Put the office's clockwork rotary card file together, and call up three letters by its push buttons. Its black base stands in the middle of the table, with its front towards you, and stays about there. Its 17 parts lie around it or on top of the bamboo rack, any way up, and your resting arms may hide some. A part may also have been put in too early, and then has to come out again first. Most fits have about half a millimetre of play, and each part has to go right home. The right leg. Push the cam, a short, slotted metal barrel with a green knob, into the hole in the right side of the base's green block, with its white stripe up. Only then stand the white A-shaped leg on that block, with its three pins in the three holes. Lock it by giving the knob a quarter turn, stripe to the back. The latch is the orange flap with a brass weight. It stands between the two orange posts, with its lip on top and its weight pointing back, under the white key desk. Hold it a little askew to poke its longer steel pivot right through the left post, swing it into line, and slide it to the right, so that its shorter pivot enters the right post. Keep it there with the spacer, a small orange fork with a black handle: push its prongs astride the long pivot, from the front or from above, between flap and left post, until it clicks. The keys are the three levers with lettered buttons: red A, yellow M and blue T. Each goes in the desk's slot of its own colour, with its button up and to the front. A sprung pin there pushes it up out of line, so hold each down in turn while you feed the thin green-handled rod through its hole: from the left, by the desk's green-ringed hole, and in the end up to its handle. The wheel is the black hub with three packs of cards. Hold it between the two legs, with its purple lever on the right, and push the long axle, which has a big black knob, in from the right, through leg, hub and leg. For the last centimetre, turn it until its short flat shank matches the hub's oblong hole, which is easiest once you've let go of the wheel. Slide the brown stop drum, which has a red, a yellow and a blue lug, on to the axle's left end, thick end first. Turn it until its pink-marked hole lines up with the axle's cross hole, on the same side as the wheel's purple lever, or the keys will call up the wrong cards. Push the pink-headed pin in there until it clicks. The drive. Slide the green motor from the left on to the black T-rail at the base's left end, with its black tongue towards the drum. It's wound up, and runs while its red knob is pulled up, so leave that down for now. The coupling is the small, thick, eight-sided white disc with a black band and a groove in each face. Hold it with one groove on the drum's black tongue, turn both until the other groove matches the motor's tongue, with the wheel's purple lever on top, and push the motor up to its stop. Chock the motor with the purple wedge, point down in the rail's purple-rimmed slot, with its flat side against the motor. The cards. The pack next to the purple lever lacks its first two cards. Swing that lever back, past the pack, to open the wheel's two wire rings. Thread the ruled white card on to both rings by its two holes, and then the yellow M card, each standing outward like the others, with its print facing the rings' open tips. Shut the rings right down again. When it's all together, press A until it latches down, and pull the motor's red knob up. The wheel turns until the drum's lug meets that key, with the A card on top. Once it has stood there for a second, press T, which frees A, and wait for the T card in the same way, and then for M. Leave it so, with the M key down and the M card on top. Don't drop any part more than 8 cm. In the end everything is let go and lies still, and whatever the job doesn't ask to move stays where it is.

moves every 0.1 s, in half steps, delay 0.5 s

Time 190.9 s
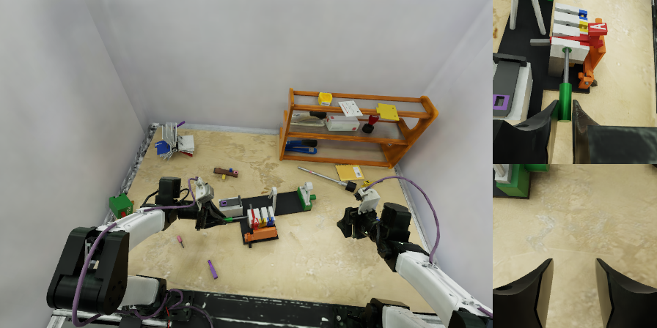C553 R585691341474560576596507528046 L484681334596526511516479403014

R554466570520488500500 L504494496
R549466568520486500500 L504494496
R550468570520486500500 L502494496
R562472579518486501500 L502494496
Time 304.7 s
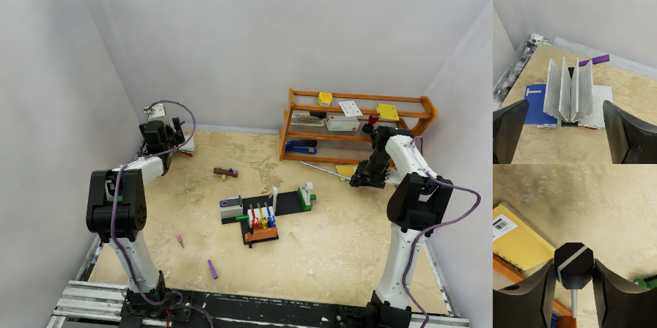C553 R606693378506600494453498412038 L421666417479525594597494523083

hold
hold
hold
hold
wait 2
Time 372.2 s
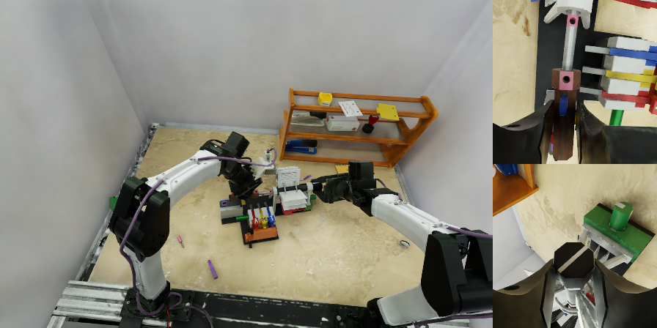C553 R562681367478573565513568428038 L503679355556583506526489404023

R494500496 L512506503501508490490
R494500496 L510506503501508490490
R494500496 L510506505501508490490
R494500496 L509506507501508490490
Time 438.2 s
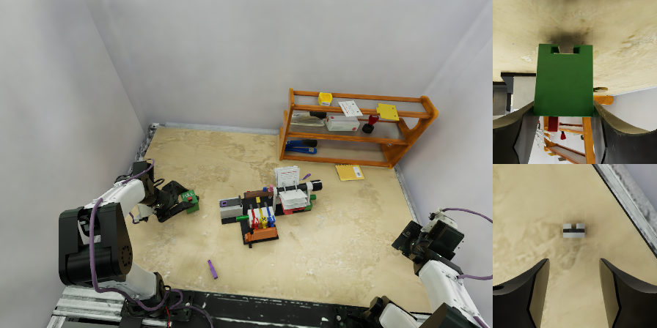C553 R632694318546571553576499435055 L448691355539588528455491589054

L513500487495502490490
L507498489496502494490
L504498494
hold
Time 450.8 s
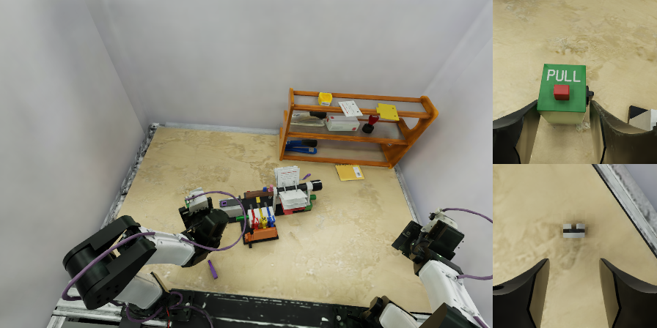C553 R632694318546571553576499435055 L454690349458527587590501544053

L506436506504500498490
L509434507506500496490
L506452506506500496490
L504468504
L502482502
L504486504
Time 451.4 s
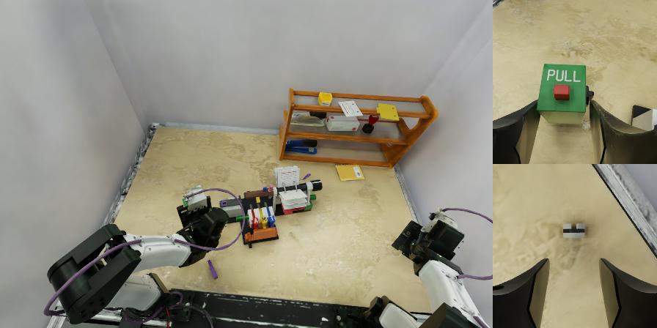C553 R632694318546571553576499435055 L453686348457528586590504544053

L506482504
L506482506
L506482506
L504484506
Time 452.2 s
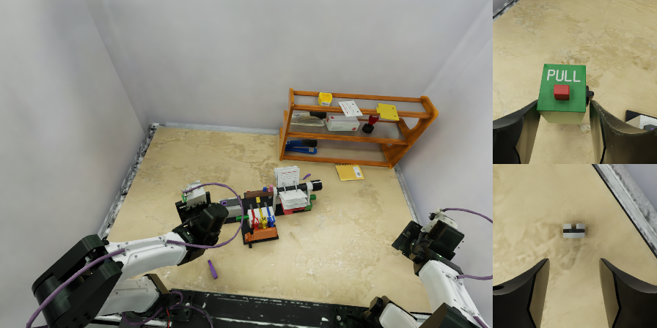C553 R632694318546571553576499435055 L453681349457527586590503544053

L500510502502498498490
L504522506506500496490
L502538506504500496490
L500556502
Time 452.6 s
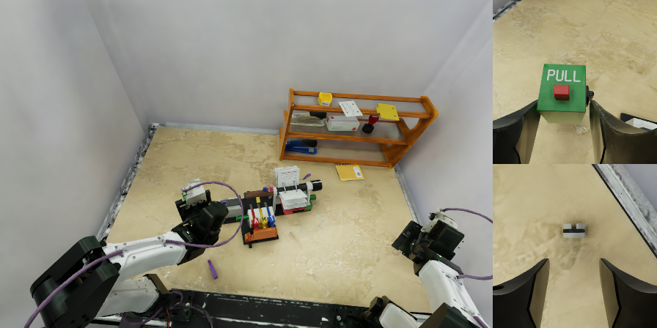C553 R632694318546571553576499435055 L454679349458526587590501544053

L496558496498500502490
L498548496
L500536496
L498532496498500500490
L495528492
L493524492
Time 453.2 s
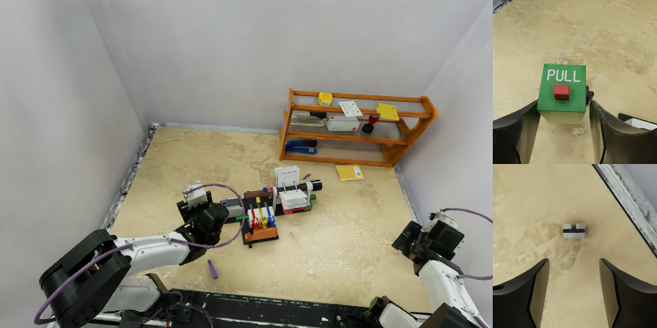C553 R632694318546571553576499435055 L455683350458526587590499544053

L493520492498500502514
L493520492498500502511
L493520492498500502509
L491524491496500504500
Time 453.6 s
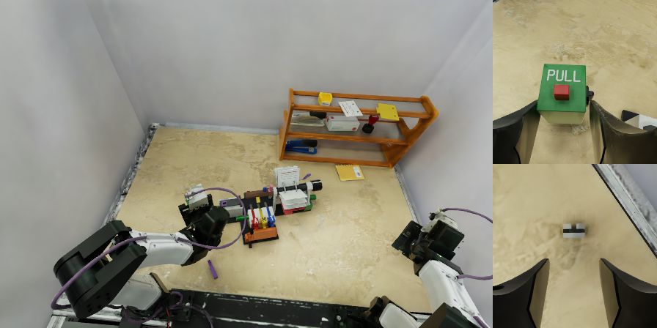C553 R632694318546571553576499435055 L455687350458526587590500544053

L489524491494500506500
L491516493496500504500
L496502496498502502500
L498494498498504502500
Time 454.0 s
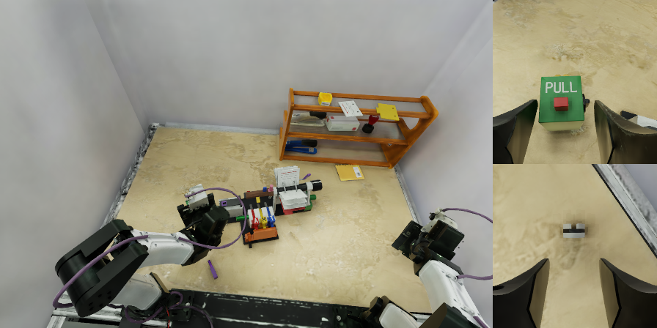C553 R632694318546571553576499435055 L455687351458525587590498544063

L496490498
L496486498500506500500
L498486498
L500490500
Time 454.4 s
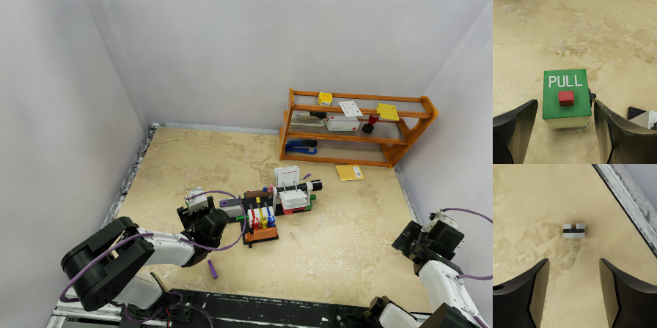C553 R632694318546571553576499435055 L454690350458526587590500544063

L504494502500504498472
L504496502500504498472
L504496502498504498479
L502496502498504498488
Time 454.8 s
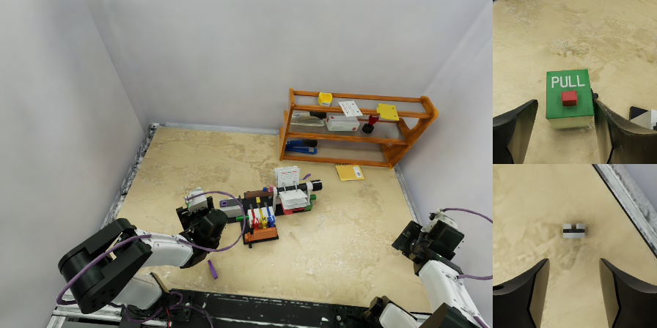C553 R632694318546571553576499435055 L453689349458526587590502543063

L502498502498504498488
L504498502500502498487
L500488498496502502490
L496476494494500504490
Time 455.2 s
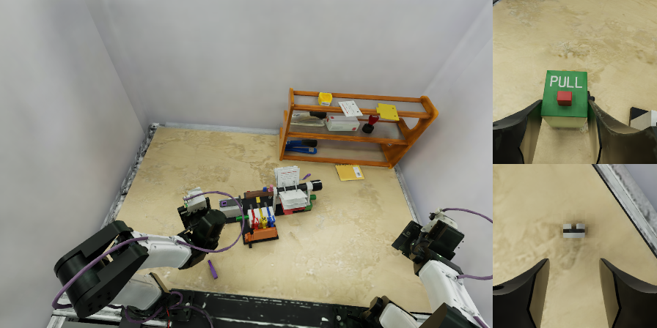C553 R632694318546571553576499435055 L453688349458525587590501543048

L498462494
L502450500
L509442507502500498490
L511438509506500496490
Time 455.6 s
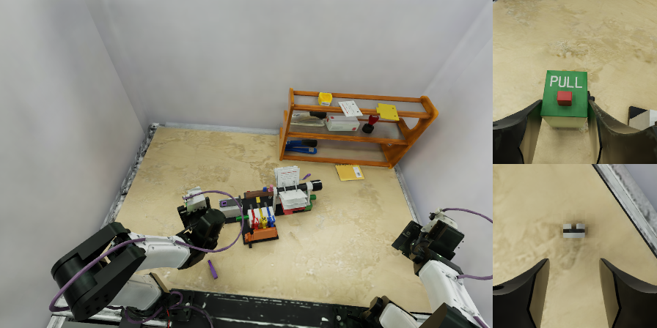C553 R632694318546571553576499435055 L453688349460526588591501542048

L509454507504500496490
L509470507
L506484506
L506490506
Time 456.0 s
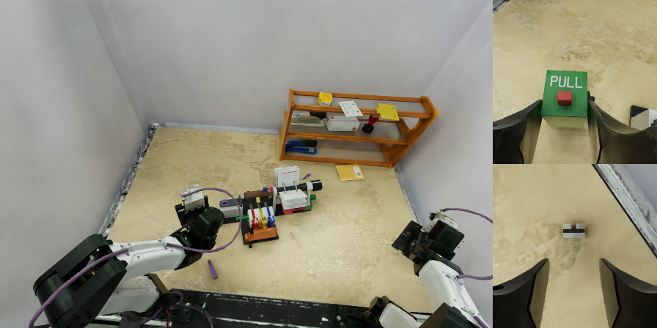C553 R632694318546571553576499435055 L453683348460527587591503541048

L509486507
L509484509506498496490
L509484509506498496490
L507488508506498498490
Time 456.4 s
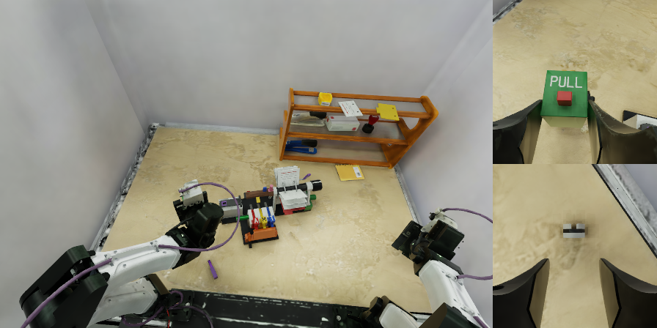C553 R632694318546571553576499435055 L453678348460527588591502541048

L502494504
hold
hold
L512490503502514500490
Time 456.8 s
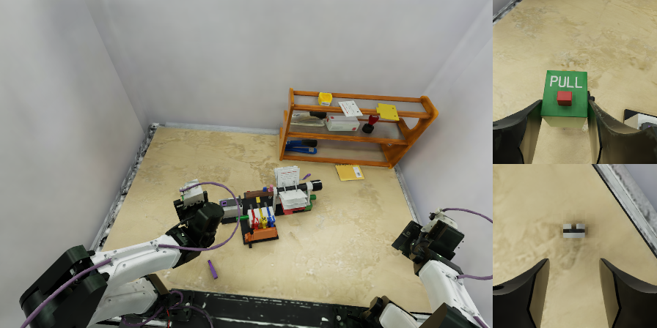C553 R632694318546571553576499435055 L453678348460528588591503541048

L522480504500530502490
L532474500500546504490
L536476493498558504490
L537482491496562504490
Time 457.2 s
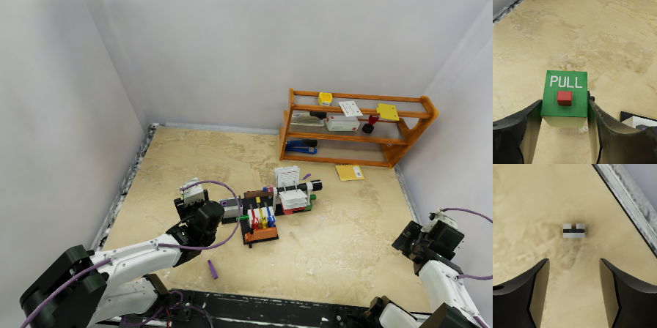C553 R632694318546571553576499435055 L453677349460527588591501541048

L537488491494564506490
L542490493496560506490
L543494491496556506490
L541506491496542506490
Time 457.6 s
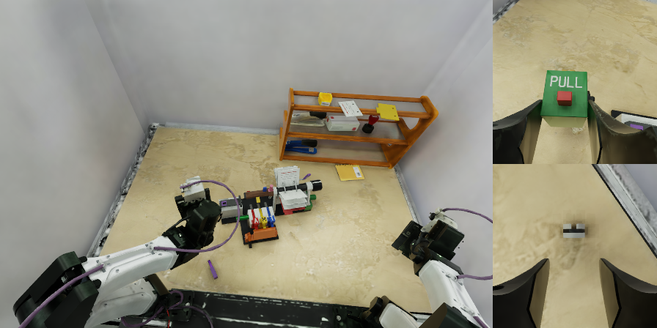C553 R632694318546571553576499435055 L456673349470525592595500531048

L536512493496530506490
L534520495496522504490
L530522498498516504490
L530522498498514502490
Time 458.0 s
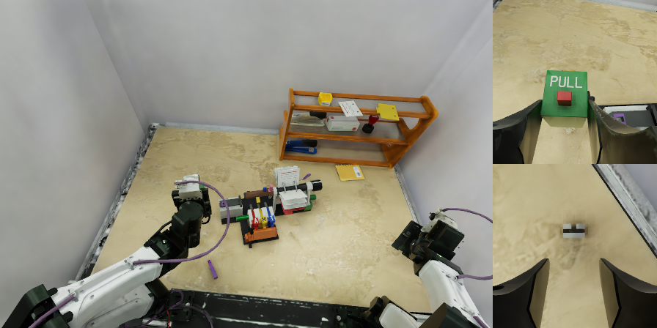C553 R632694318546571553576499435055 L460666350495523597600497506048

L528514498502512500490
L526512496502512500490
L524514494500512502490
L518514495500510502490
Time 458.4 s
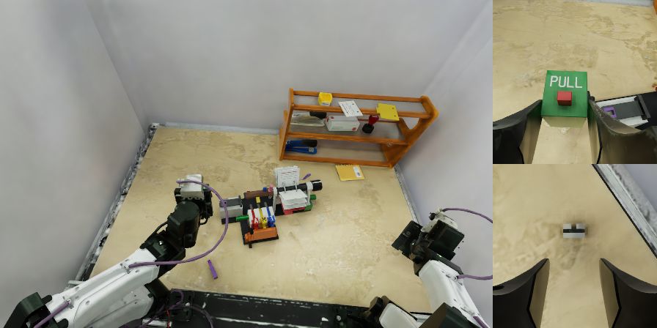C553 R632694318546571553576499435055 L463667350502525597600499498048

L514512495500508502490
L510508495502508500490
L510506495502506500490
L510506495502506500490
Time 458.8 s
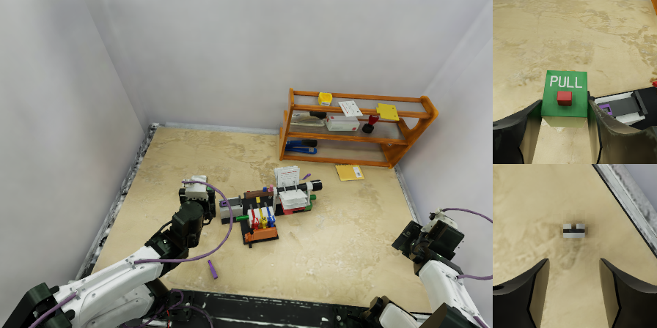C553 R632693318546571553576499435055 L465669350504525597600500496048

L508506495500506500490
L506506496500506500490
L504504498
L506502498
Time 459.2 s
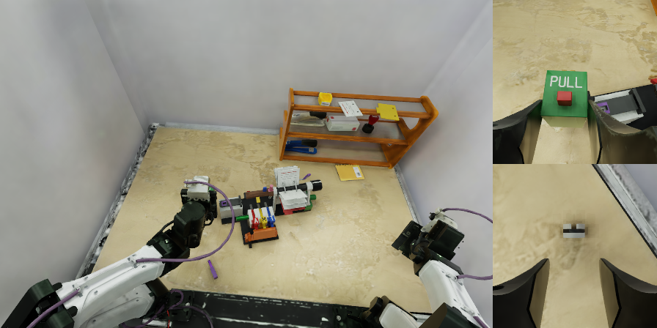C553 R632693318546571553576499435055 L466669350505526596600500495048

L504498500
L504496500
hold
hold
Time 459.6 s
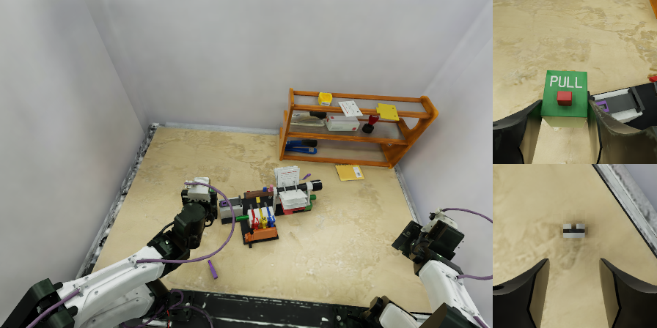C553 R632693318546571553576499435055 L467670349506526596600500494048

hold
hold
L502496502
L506496504502498498490
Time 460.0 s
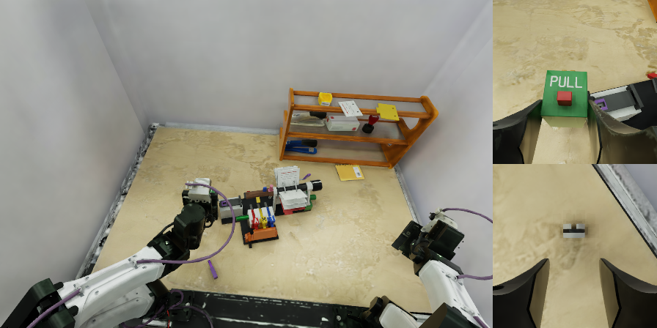C553 R632693318546571553576499435055 L467671349508526596600500492048

L512496505
L516498505
L513500507
L505496508
L501494508504494498490
L499496508504494498490
L499502508504494498490
L498508506
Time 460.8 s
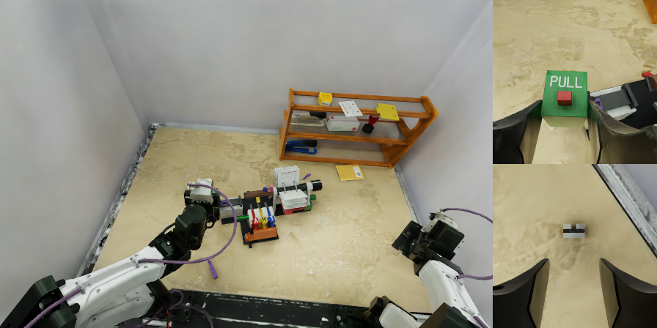C553 R632693318546571553576499435054 L469671349510526596599500490048

L502510504
L506508504
L508506503
L510506503
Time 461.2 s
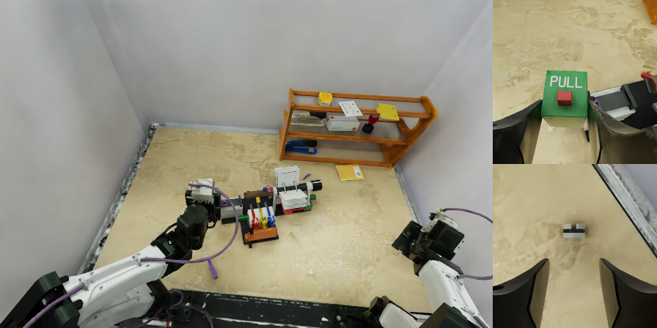C553 R632693318546571553576499435054 L470671349509525596600500491048

L514506503
L516504503
L516502503498500498490
L512502503
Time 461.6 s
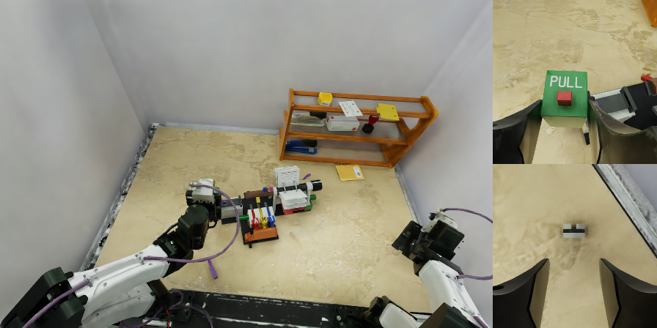C553 R632693318546571553576499435054 L470671350508524597600500492048

L512502505
L512502505
L512502503
L512502503
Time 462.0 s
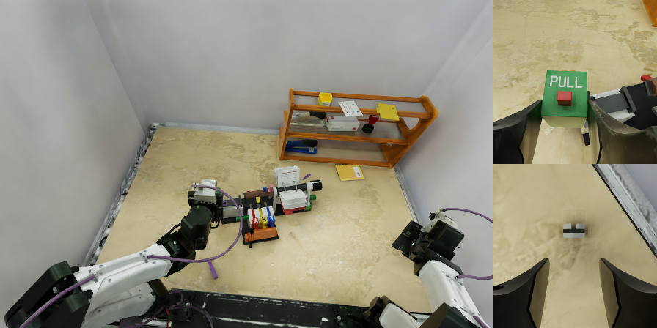C553 R632693318546571553576499435054 L471672350507523597600501493048

L512502503
L510502503
L512502501
L512502499
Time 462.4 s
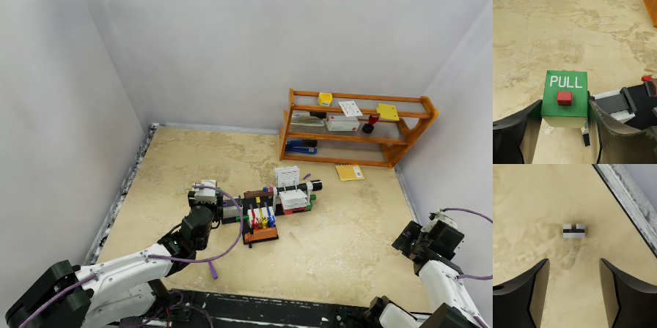C553 R632693318546571553576499435054 L471672350506523597600501493048

L510502497
L510502497
L510502497
L510502497
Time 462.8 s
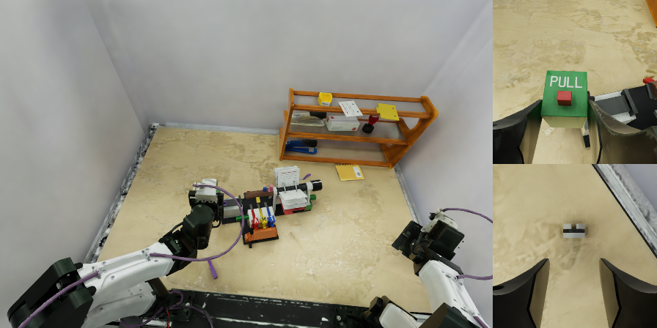C553 R632693318546571553576499435054 L471672351505523597600502495048

L510502497
L510502497
L510502497
L510502497
L504502498498496496490
L500502496498488496490
L499502492498486498490
L501502490498488498490
L501502486498490498490
L503502486498492498490
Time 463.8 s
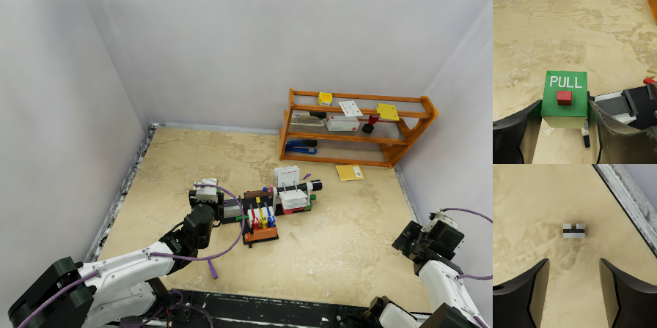C553 R632693318546571553576499435054 L471672351504524597600502495048

L503502486500492498490
L505502486500492500490
L503500488500494500490
L501500490500494502490
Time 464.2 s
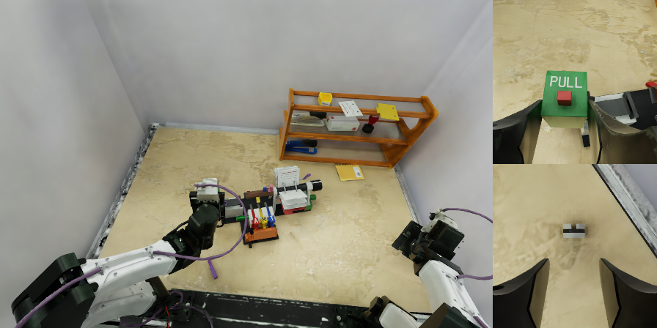C553 R632693318546571553576499435054 L471672350498524597600501502048

L501500490
L501500492
L501500492500498504490
L501500492
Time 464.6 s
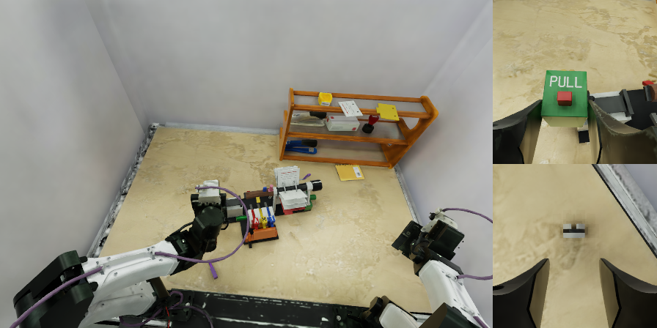C553 R632693318546571553576499435054 L472672348495524597600499505048

L504500494500496502490
L504500494500496502490
L504500494500492500490
L502500496500492500490
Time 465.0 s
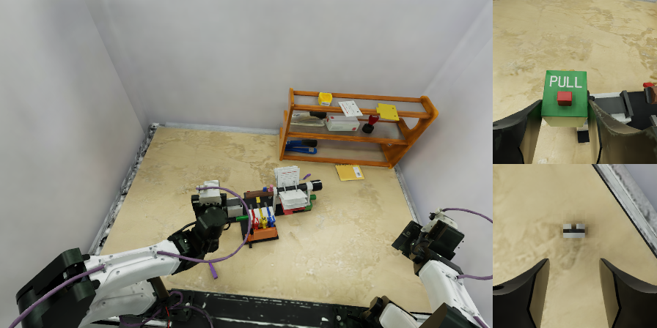C553 R632693318546571553576499435054 L472672348493524597600499508048

L502500498500490498490
L502500500500488496490
L506500502500488496490
L506500502500486498490
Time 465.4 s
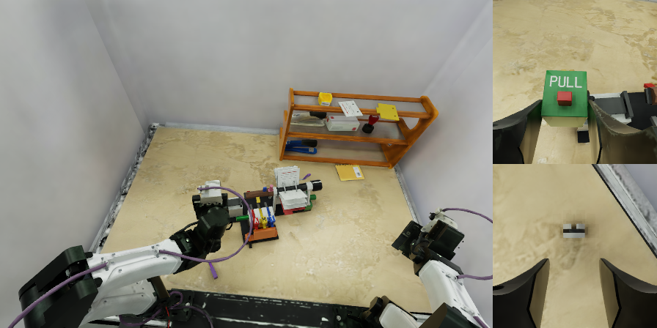C553 R632693318546571553576499435054 L472672348490524596599500510048

L504498502502488500490
L502498502502488500490
L498498500502490500490
L496498500502492500490
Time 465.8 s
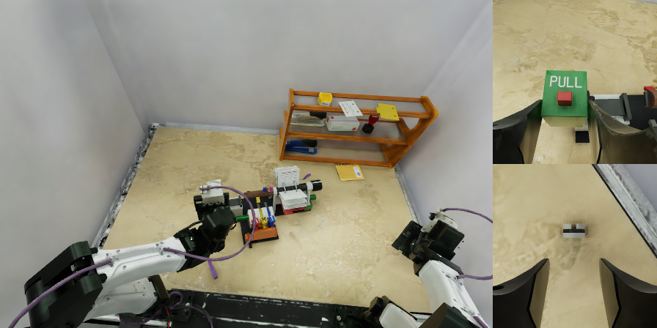C553 R632693318546571553576499435054 L474672348486525596599498515048

L494498500502494500490
L492498501
L494496500
L494498500
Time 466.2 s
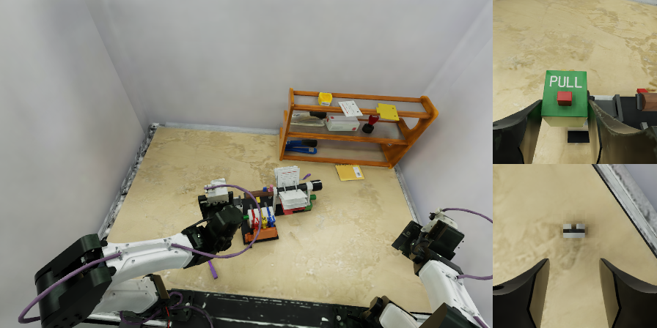C553 R632693318546571553576499435054 L476672349483525595598498518048

L494498500
L494498500
L494498500
L496498500
